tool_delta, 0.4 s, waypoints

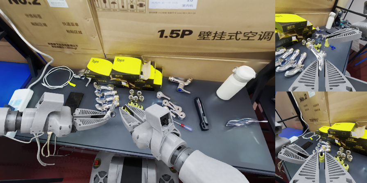R -56 439 200, -60 43 68, 80 24 55, 17. L -144 483 184, 80 56 23, 42 -25 -87, 19. Camera 562, -2 85 53, 100 2 0

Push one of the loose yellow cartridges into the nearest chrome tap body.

R509486490509503512483 L506519503506520475481
